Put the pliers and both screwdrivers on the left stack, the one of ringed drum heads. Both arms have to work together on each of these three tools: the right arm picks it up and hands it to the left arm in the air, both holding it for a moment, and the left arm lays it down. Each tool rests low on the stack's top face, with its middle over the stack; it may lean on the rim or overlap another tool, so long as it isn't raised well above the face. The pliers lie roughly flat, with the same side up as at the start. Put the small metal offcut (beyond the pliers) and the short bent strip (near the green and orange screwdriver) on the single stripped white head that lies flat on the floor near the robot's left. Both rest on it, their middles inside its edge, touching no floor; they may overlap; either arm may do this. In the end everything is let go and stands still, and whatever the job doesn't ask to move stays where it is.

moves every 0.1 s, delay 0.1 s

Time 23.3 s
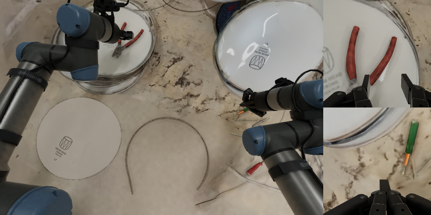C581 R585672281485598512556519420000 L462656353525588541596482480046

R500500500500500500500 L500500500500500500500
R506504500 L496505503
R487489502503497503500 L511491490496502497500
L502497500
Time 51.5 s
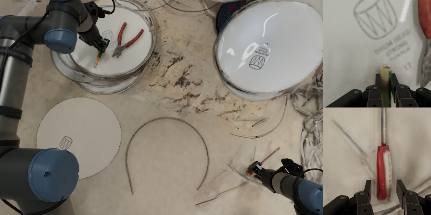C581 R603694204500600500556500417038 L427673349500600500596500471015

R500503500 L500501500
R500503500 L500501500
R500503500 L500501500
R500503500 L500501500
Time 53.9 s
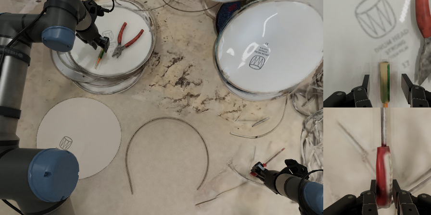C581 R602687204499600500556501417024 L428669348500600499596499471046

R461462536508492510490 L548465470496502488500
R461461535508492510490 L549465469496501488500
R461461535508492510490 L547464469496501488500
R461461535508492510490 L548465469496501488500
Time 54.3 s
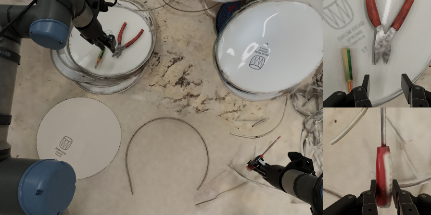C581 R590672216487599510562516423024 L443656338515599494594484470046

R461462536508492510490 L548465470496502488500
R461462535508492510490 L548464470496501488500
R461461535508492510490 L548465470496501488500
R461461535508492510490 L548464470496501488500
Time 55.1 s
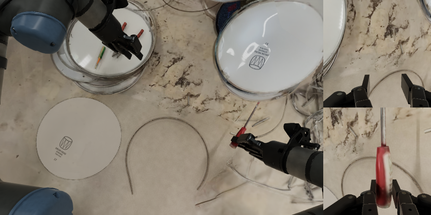C581 R561643243460588524568547443024 L478631316544588483583453471046

R461462535508492510490 L547465470496502488500
R461462535508492510490 L547464469496501487500
R461461534508492510490 L547465469496501488500
R461461535508492510490 L548464469496501488500
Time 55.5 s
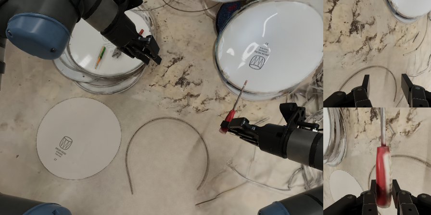C581 R548629256446579528566561456024 L495618305557579478574439473046

R461461535507492510490 L548465469496502488500
R460461535508492511490 L548465469495502488500
R461462534508492511490 L547464469496501488500
R460462534508492510490 L547464469496501488500
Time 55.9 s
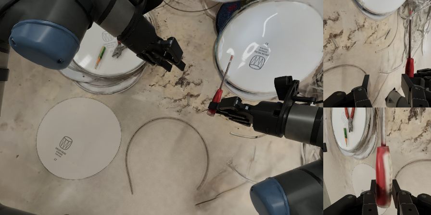C581 R534614269433568530561573469024 L512605293568568472564427475046

R475476522505495506490 L530477480498501492500
R489491509502498502490 L513490492499501497500
hold
hold
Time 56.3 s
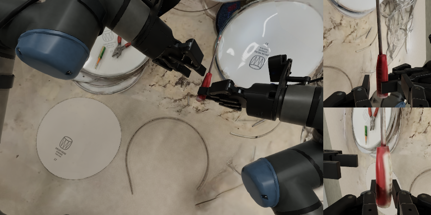C581 R526606277427561530557579477024 L521598287573561470557421477046

hold
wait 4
L511509496
L529527489499499500500
L536534485
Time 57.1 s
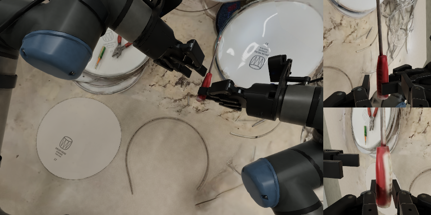C581 R526606277427562530557579477024 L524600287573562470557421477046

L523519489
L507503496
L500498499
L500498499
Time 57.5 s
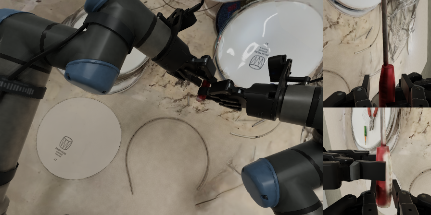C581 R526606277427562530557579477024 L531607283573561470557421478046

L500498499
L500498499
hold
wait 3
L500500500500500500460
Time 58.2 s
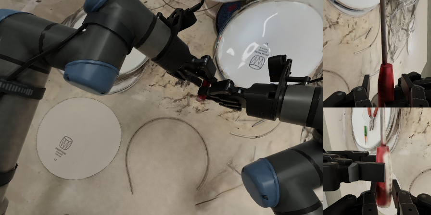C581 R526606277427562530557579477024 L531607283573561470557421478046

L500499500500500500460
L500499500500500500460
L500500500500500500472
L500500500500500500477
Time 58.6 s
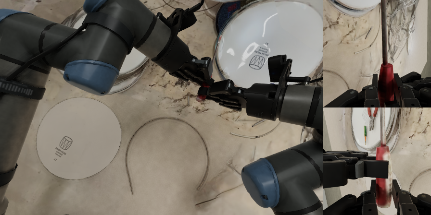C581 R526606276427562530557579477024 L531607283573561470557421478023

L500499500500500500477
L500500500500500500477
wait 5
R500500500500500500518
R499500500500500500518
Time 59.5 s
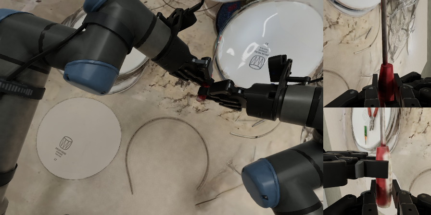C581 R526606276427562530557579477024 L531607283573561470557421478023

R514487494500500500518
R529475489500500500511
R526477491
R511489496
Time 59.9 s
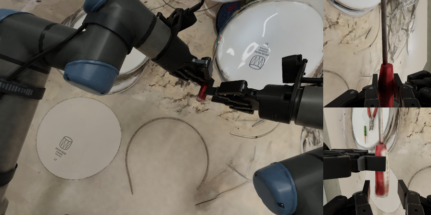C581 R531602274427562530557579476042 L531607283573561470557421478023

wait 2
L495504505500499501490
L483515518503499505490
L464532537506498509490
L443549556509498514490
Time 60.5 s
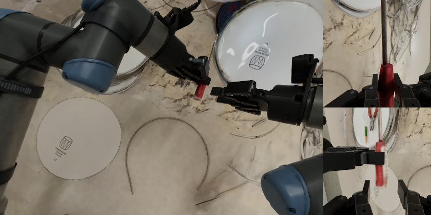C581 R533600273427562530557579477042 L528610287571565472560424477023

L423561569510497517490
L405568577512496521490
L389572579512496524490
L425546551507498516490
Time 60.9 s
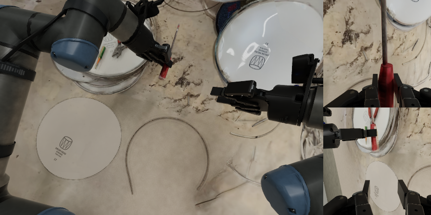C581 R533600273427562530557579477042 L499632311555582485577443470023

L418546548506498517490
L401549551506498519490
L412543544505498517490
L413538538504498516490
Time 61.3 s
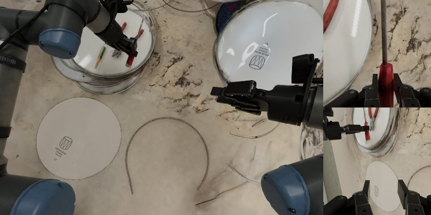C581 R533600273427562530557579477042 L465650331534594494589466468023

L405537536504498518490
L377545542504498523490
L395535530501498519490
L419525521501498515490
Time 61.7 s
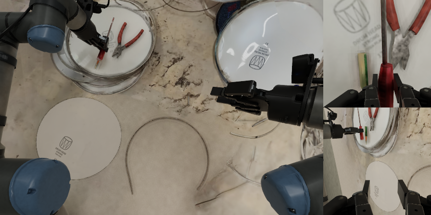C581 R533600273427562530557579477042 L430664345511599499595489469023

L449516512500499509490
L478507506500500504490
L494504502
hold
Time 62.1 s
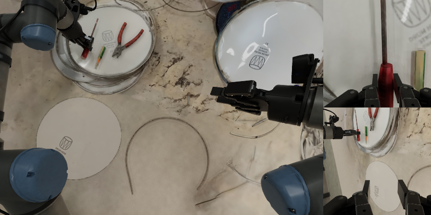C581 R533600273427562530557579477042 L413669349500600500595500470023

hold
hold
hold
hold
hold
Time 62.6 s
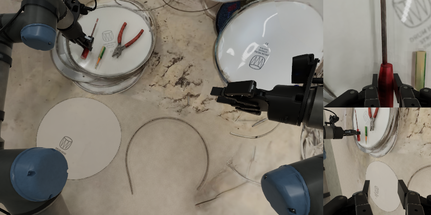C581 R533600273427562530557579477042 L412669349500600499596500470023

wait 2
R508512506498502498500
R531545518493509493500
R567592530485519484500
R602633529478527477500
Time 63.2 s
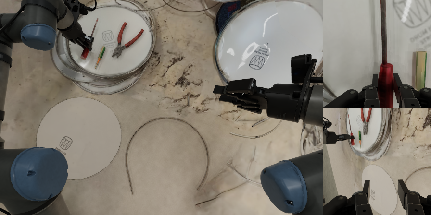C581 R540609277433567531559574469042 L412669349500600499596500470023

R575595517484519483500
R588602503482520481500
R608615486478522477500
R596600485481519480500
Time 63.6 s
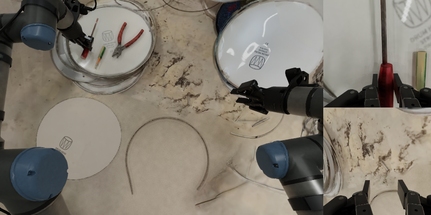C581 R572649282461588528562547437042 L412669349500600499596500470023

R590586471482516481500
R590581459481516481500
R578570463484514484500
R556547467488509488500
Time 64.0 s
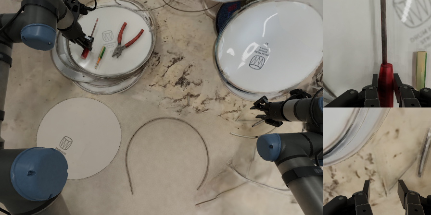C581 R608683270490599509552513416042 L412669349500600499596500470023

R536530476492505492500
R530525480493505493500
R507507494
R501502499
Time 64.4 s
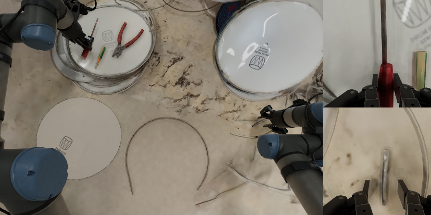C581 R620693262500600500547500412042 L412669349500600499596500470023

hold
hold
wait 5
R500501500500500500484 L500501500
R501501500500500500484 L500502500
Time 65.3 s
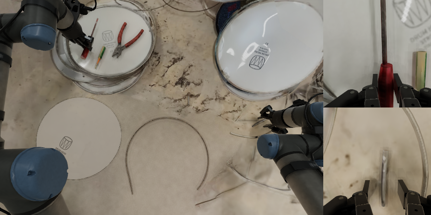C581 R621694262500600500546500411041 L412669349500600499596500470023

R501502500500501500485 L500503499
R501502500 L500504499
R501502500 L500503499
R502502500 L500501500
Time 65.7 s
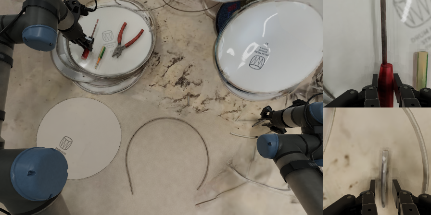C581 R621695262500600500546500411026 L412670349500600499596500470023

R502502501500501500500 L500502500
R502503501 L500503499
R501502501 L500504499
L500503499
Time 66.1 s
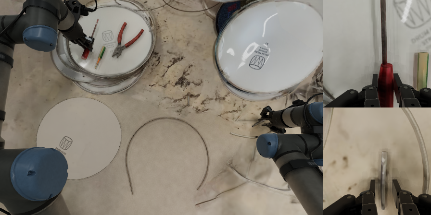C581 R621696262500600500545500411026 L412671349500600500596500470023

R501501500 L500501500
L500502499
R500502500 L500503499
R500502500 L500504499
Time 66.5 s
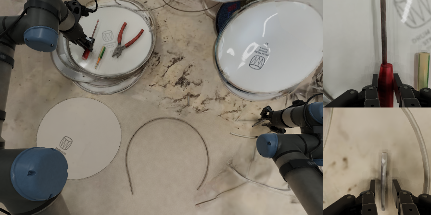C581 R621696262500600500545500411026 L412672349500600500596500470023

R500502500 L500502500
R500502500 L500503499
R500502500 L500503499
R500503500 L500504499
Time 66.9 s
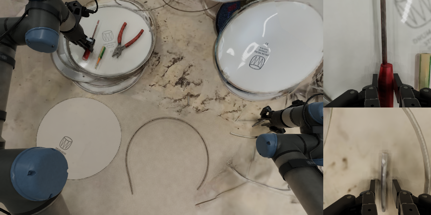C581 R621696262500600500545500411026 L412673349500600500596500470023

R500503500 L500502500
R500502500 L500503500
R500502500 L500503499
R500502500 L500503499
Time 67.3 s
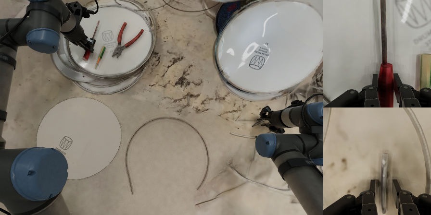C581 R621697262500600500545500411026 L412673349500600500596500470023

R500503500
R500503500
R500503500
R500502500
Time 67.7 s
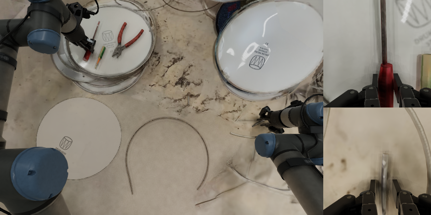C581 R621698262500600500545500411026 L412674349500600500596500470023

R500502500
R500503500
R500503500
R500500500
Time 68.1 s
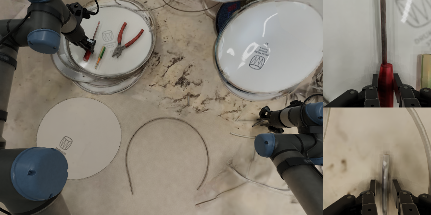C581 R621699262500600500545500411026 L412674349500600499596500470023

hold
R500500499
hold
hold
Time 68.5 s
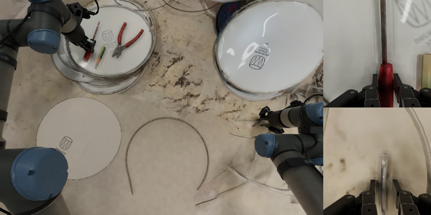C581 R621699262500600500545500411026 L412674349500600499596500470023

hold
R500499501500500500474 L500500500500500500517
R500499501500500500474 L500500500500500500517
R500499501500500500475 L500500500500500500517
R500500500500500500490 L500500500500500500510
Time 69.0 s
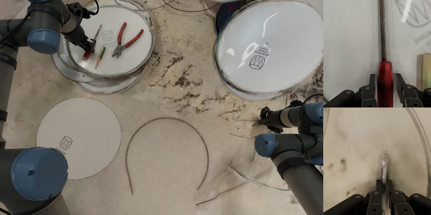C581 R621698262500600500545500411009 L412674349500600499596500470035

R500500500500500500491
R500500500500500500491
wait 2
R500484500 L500484500
R500468500 L500468500
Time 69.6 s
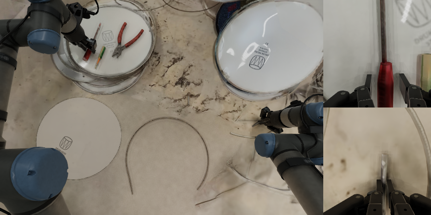C581 R621698262500600500545500411009 L412674349500600499596500470040

R500446501 L519458492
R500438500 L537461483
R500441500 L552463476
R500451500 L552464476
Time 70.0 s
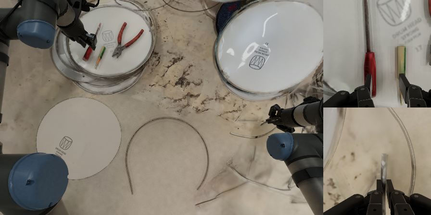C581 R621680262500600499545499411009 L420660345500600499596500470040

R500458501 L552464476
R500458500 L552464476
R500473500 L533476486
R500488500 L514490494
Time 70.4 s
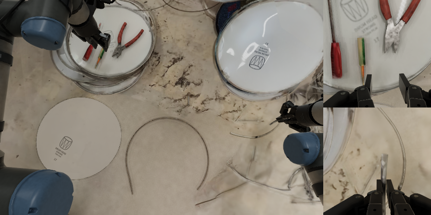C581 R621665262500600500545500411009 L438648336500600499596500470040

hold
hold
hold
hold
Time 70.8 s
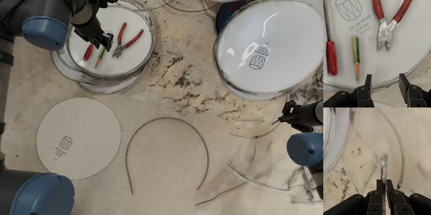C581 R621663262500600500545500411009 L440646335500600499596500470040

L507503500
L526512497500498500500
L553525492500495500500
L579541484500493500500
L598551475500491500500
L610558464499490500500
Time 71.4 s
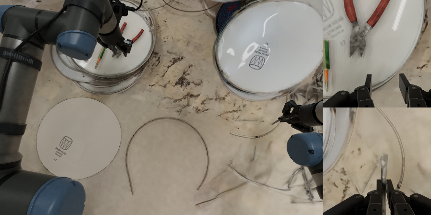C581 R621663262500600500545500411009 L460655332500600500597500477040

L616561453499489500500
L615562444499489500500
L608561437500489500500
L595557436500490500500
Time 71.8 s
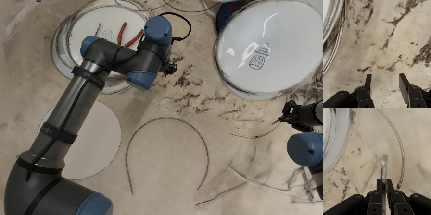C581 R621663262500600500545500411009 L502677314501600500600499491040

L579549440500492501500
L559538451499494501500
L536525467499496501500
L516513484
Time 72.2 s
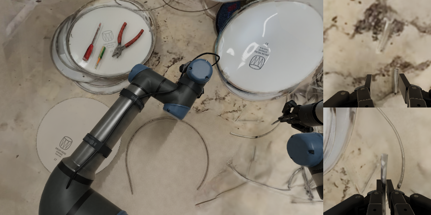C581 R621663262500600500545500411009 L529692294500600500600500500040

L504505495
L500503499
L500503499
L500503499
L500502499
L500502500
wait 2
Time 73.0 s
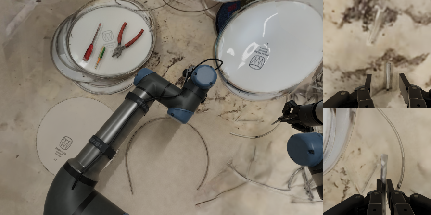C581 R621663262500600500545500411009 L531695291500600500600500502040

hold
hold
L501500499500500499486
L502501499500501499486
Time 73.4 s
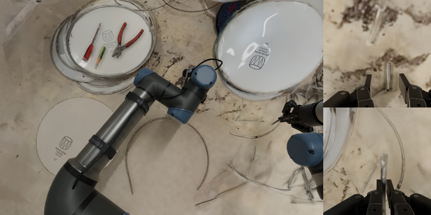C581 R621663262500600500545500411009 L531695291500600499600500502039

L502502498500501500487
L502500499
L502501499
L502502499
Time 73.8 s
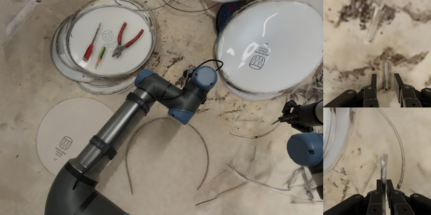C581 R621663262500600500545500411009 L532695290500600500600500501026

L501502499500501500500
L501502499
L501503499
L501503499
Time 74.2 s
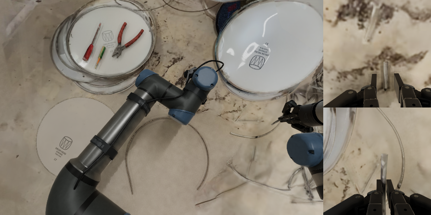C581 R621663262500600500545500411009 L532696290500600499600500500026

L501503500
L500504500
L500504500
L500503500
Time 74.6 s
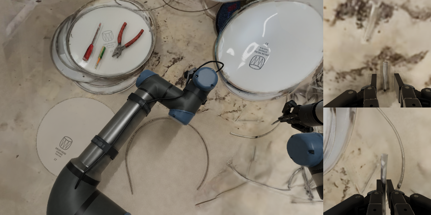C581 R621663262500600500545500411009 L532696290500600499600500500026

L500504500
L500504499
L500504500
L500503500
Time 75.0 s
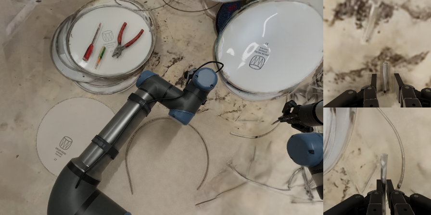C581 R621663262500600500545500411009 L532697290500600500600500500026

L500503500
L500503500
L499503500
L499504500
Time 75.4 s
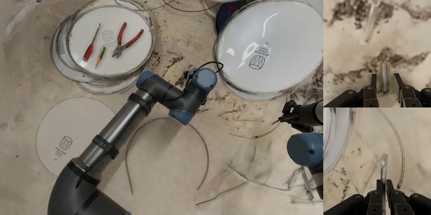C581 R621663262500600500545500411009 L532698290500600500600500500026

L499503500
L500503500
L500503500
L499504500
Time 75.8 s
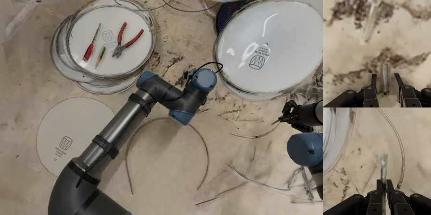C581 R621663262500600500545500411009 L532699290500600500600500500026

L500503500
L500500500
hold
hold
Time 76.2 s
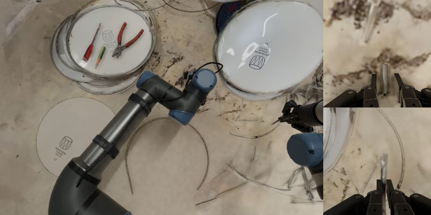C581 R621663262500600500545500411009 L532699290500600500600500500026

hold
hold
L500500500500500500474
L500500500500500500474
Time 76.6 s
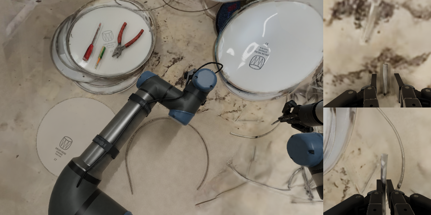C581 R621663262500600500545500411009 L532699290500600500600500500025

L500500500500500500475
L500500500500500500492
L500500500500500500495
L500500500500500500495
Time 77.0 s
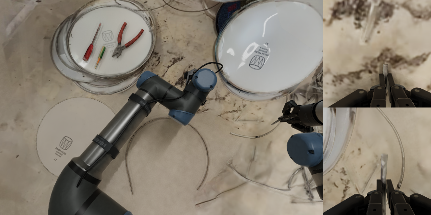C581 R621663262500600500545500411009 L532699290500600500600500500005

L500484500500500500495
L500468500
L480457495
L461458489
L445461485
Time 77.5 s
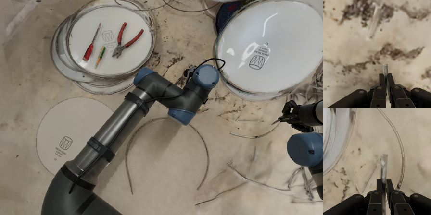C581 R621663262500600500545500411009 L529689289500600499600500500005

L446461485
L466475491
L486488497
hold
